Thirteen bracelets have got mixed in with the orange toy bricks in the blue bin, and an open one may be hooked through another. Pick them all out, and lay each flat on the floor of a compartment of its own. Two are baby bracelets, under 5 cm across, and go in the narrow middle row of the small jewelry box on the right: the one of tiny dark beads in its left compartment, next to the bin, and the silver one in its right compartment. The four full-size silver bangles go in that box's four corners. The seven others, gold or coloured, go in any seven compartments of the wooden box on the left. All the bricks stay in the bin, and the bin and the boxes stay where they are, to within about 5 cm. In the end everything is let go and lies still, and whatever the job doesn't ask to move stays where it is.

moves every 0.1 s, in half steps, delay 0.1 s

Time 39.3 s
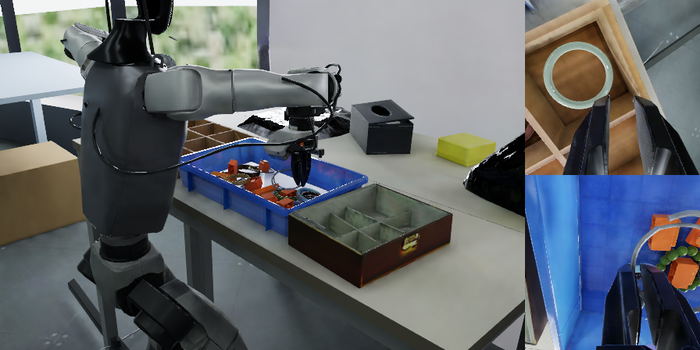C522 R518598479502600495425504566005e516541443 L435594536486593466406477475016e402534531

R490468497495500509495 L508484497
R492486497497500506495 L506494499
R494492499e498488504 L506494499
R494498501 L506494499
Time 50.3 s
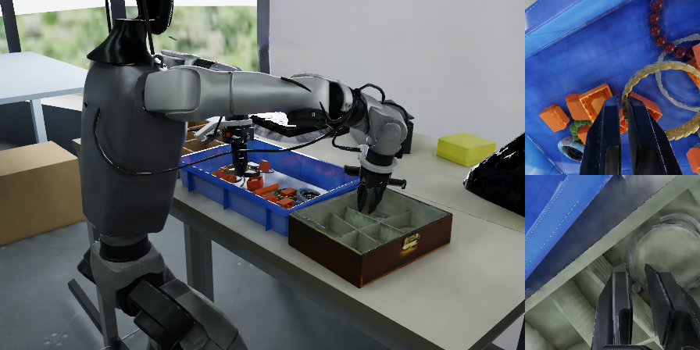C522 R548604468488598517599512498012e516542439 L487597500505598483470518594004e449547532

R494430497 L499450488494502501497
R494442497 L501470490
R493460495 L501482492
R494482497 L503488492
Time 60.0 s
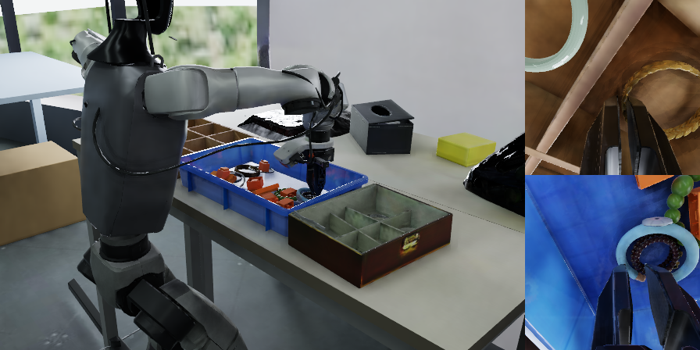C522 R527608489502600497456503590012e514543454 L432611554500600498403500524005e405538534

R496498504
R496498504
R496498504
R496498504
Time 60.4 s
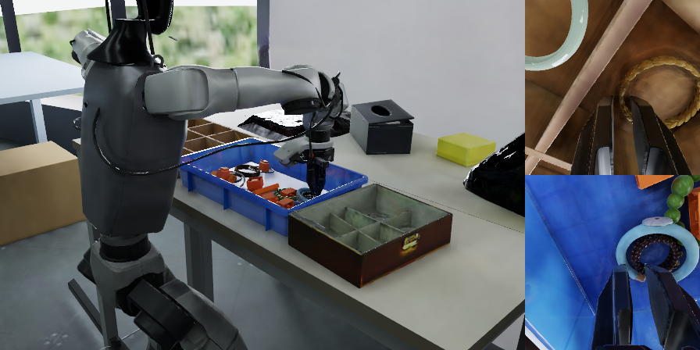C522 R527608489502600497456503590012e514543454 L432611554499600498403500524011e405538534

R496498504
R496498504
R496498504
R496498504 L502494500
R496498504 L502488500
R496498504 L500466500
R496498504 L502448498
R496498504 L506424495
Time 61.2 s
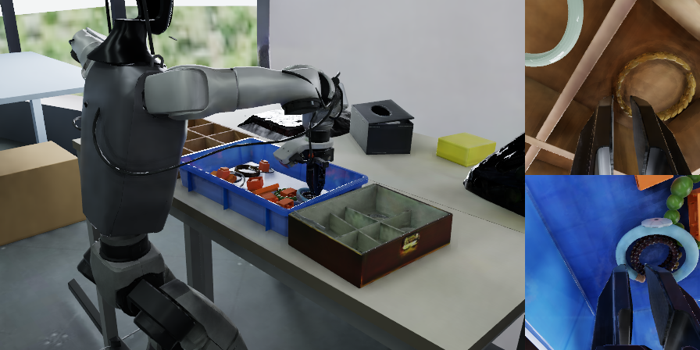C522 R526608489501600497455503589012e514543454 L431608555498600499403498524011e405537534

R496498504 L507414491
R496498504 L507424491
R496498504 L507444491
R496498504 L505470493
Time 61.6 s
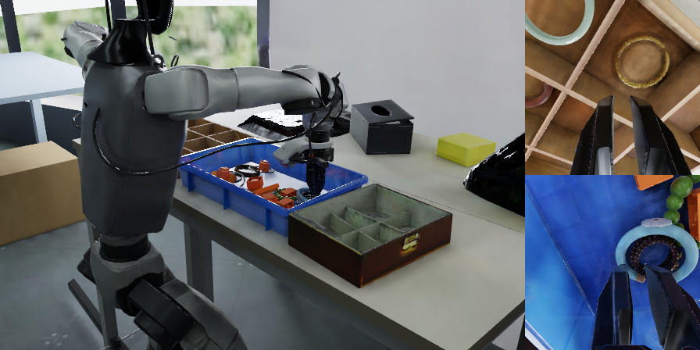C522 R526608489501600497455503589012e514543454 L431595555498600499403498524011e402533531

L506486497
L504494500
L506496499
L506496499
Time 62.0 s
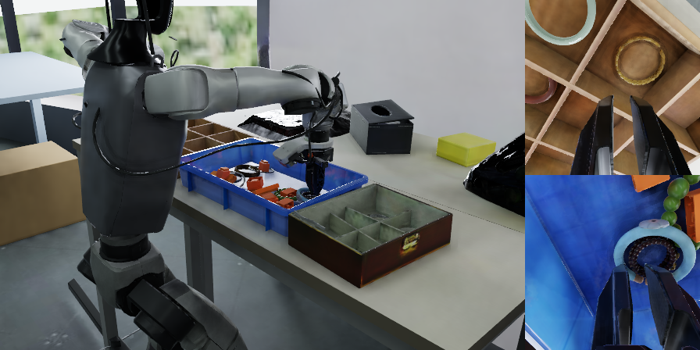C522 R526608489501600497456503590012e514543454 L431592554498600499403498525011e402533531

L506496499
L508496499
L508496499
L506496499
L508496499
L508496499
L508496499
L506496499
L506496499
L506498499
L504498500
L504498500
L504498500
L504498500
L504498500
L504498500
hold
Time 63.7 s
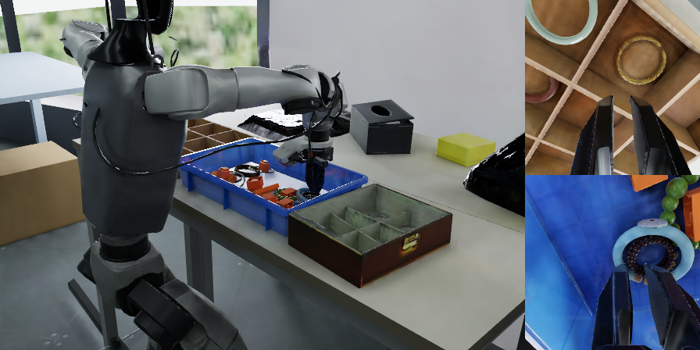C522 R526608489501600497455503589012e514543454 L431592554498600498403499525011e402533531

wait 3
R500504500
R500508500
R502516498
R503524494
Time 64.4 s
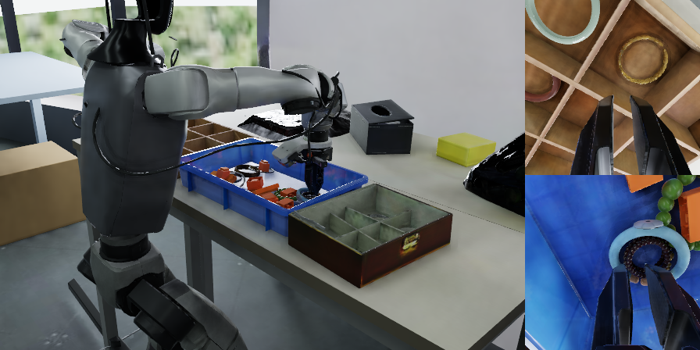C522 R525608490500600499455501589012e514543454 L432592554499600498403499525011e402533531

R505522493
R505518493
R504510496
R503508494
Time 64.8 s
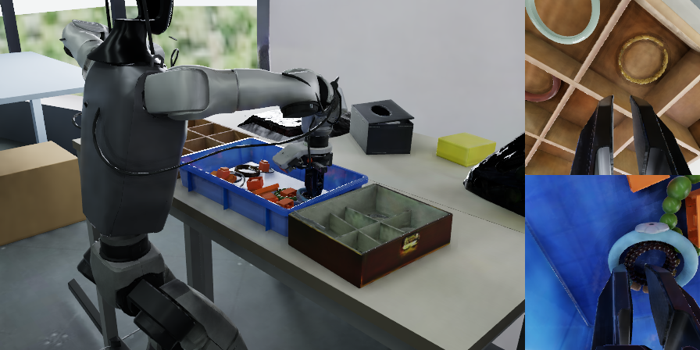C522 R526611490501600498455502589012e514545455 L432592554499600498403499525011e401533531

R501506494498500500488
R501504494498500500488
R501506494498500500493
R501506494498500500494
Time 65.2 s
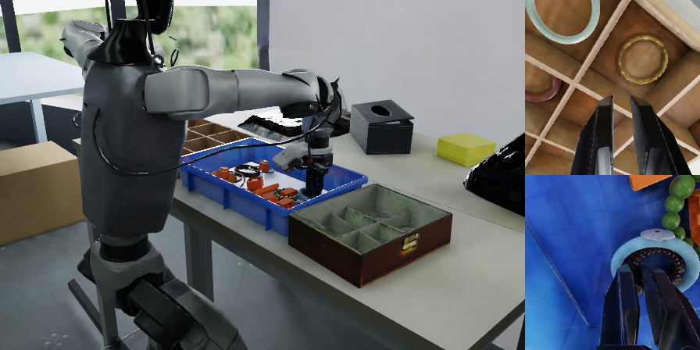C522 R526611490501600499456502590007e514545455 L432592554499600498403499524011e401533531

R501506494498500500494
R501506494
R501506494
R499502494
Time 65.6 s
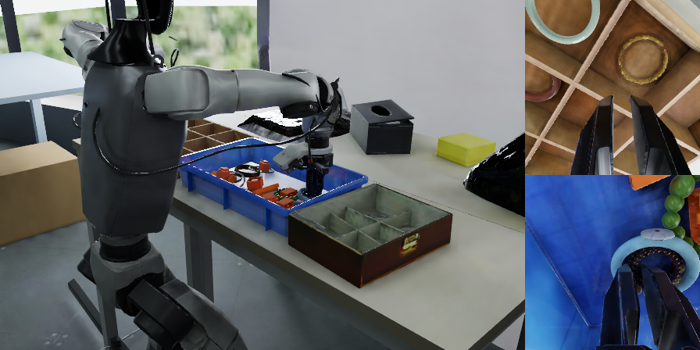C522 R526611490501600499456501590007e514545455 L432592554499600498403499524011e401533531

R499498494
R501486494
R501474494
R502452496
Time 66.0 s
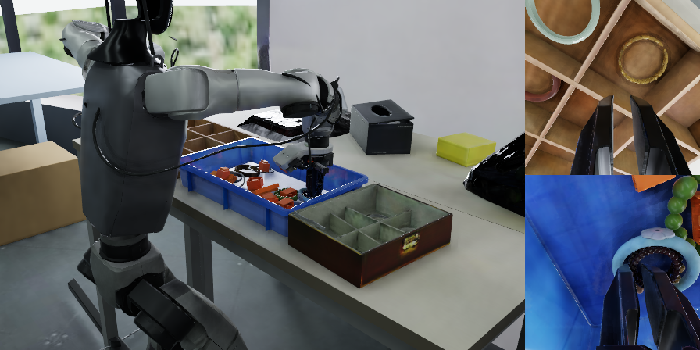C522 R526610489501600498456502590007e514544454 L432592554499600498403499524011e401533531

R498438498
R496426500
R494420501
R494434501
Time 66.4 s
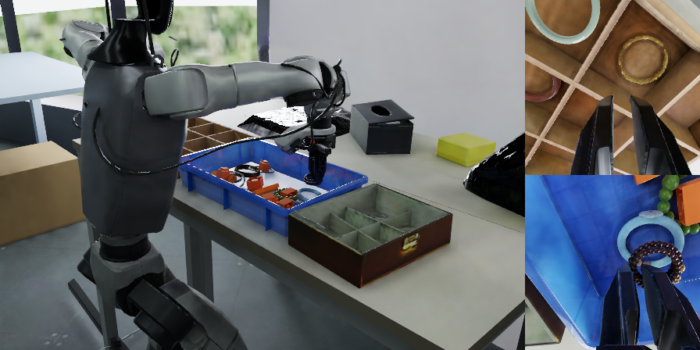C522 R527597489502600497456503590007e515538452 L432592554499600498403499524011e401533531

R494452501
R496476500
R498488500
R500494500
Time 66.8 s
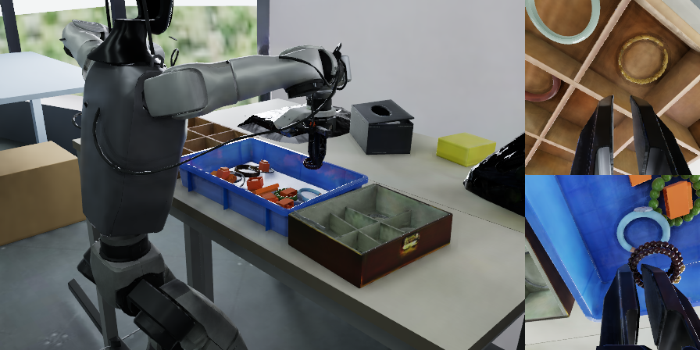C522 R526592489501600497456503590006e514535451 L432592554499600498403499524011e401533531

R500494502
R500494502
R500494502
R500494502
R500496502
R500494502
R500494502
R500496502
R502496502
R502496502
R502494502
R500496502
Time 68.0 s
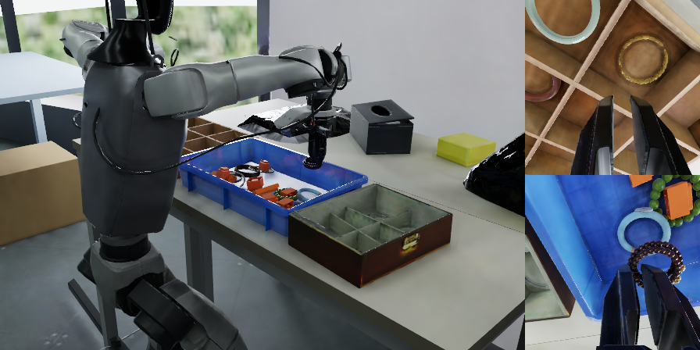C522 R526592488501600497456503590006e514535451 L432592554499600498403499524011e401533531

R500496502
R500496502
R500496502
R500496502
R500496502
R500496502
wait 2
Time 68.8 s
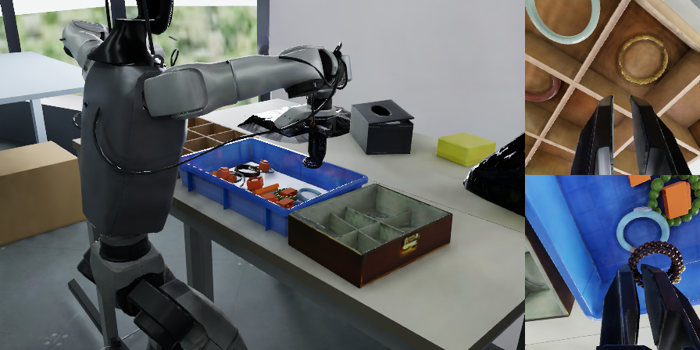C522 R526591489501600498456502590006e515535451 L432592554499600498403499524011e401533531

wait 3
R505500489500502498494 L509500493500498500515
R508500481498504498494 L520500484498494500515
R518500458496506496494 L545500467494486501509
R526502441491508495494 L563500453492480501500
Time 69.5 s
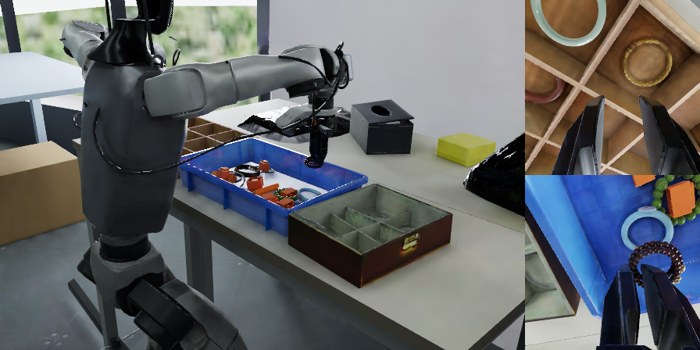C522 R527591486501600498457502590006e515534448 L434592553499600498402499522025e402533531

R537502412487512493494 L592498434490472499500
R539502397485514492494 L608498420488466499500
R544502385483514492494 L619496409486460499500
R542504385483514494494 L621496407484456502500
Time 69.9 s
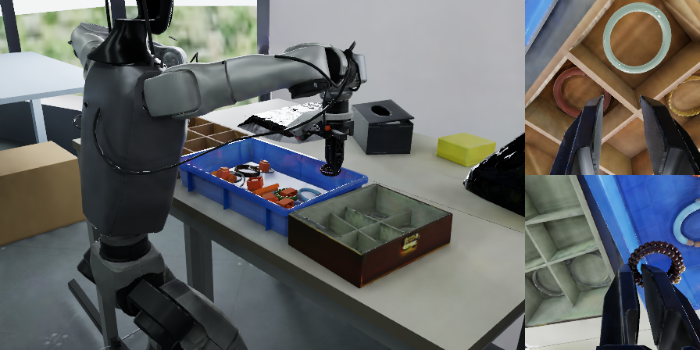C522 R534590471505600492467509594006e515532439 L450592541500600491400500506025e407535534

R538506399485512496494 L621496409484454502500
R533508412485510496494 L621496411486452501500
R524508437488506497494 L620494415488452499500
R517506452490504499494 L622494417488452497500
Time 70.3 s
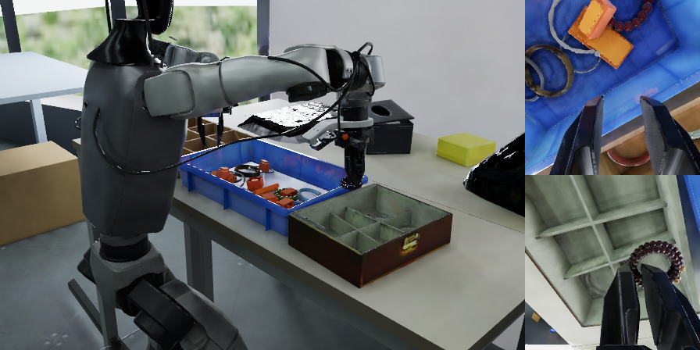C522 R541589455507599485475516595006e515532431 L472593523501598481402498482026e426540538

R509506471494504499494 L624494419487452495500
R502508482 L629492424489450493500
R499508488 L625490426491452491500
R499508492 L626488432491452491500
